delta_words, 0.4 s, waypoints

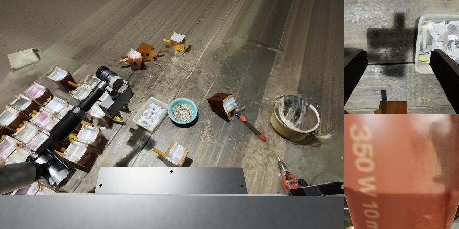R 632 926 58, 0 100 0, 99 0 16, 82. L -250 741 420, 0 100 -1, 50 0 86, 48. Base. Camera 967, 0 87 49, 100 0 0

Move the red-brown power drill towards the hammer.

R left 1 down 5 tipaway 0 close 40 L right 0 tipaway 0 close 1 B500500500
